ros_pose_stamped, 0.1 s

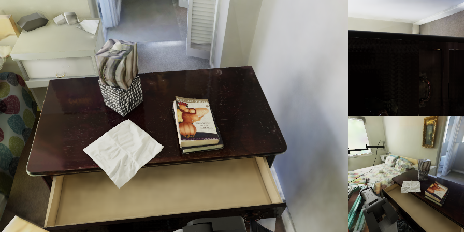R 369 -355 -108, 93 16 -34, -31 -18 -93, 4. Camera -102 -276 860, 62 26 -74, 39 -92 0
pose: {position: {x: 0.3685, y: -0.3553, z: -0.1076}, orientation: {x: -0.656, y: 0.488, z: -0.399, w: 0.415}}
gripper: {position: 0.0043}

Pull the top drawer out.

pose: {position: {x: 0.3400, y: -0.3596, z: -0.0797}, orientation: {x: -0.656, y: 0.489, z: -0.397, w: 0.415}}
gripper: {position: 0.0089}
